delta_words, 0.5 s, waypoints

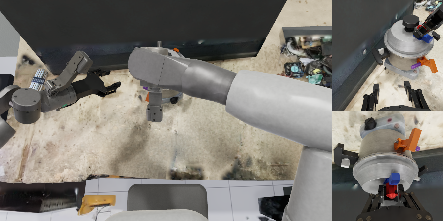R -15 644 367, 3 88 48, -100 1 6, 27. L -173 666 349, 66 50 56, 65 0 -76, 50. Camera 849, 0 94 34, 100 0 0

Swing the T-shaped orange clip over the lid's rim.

R left 2 up 38 near 18 tipaway 0 open 1 L right 0 tipaway 0 close 1
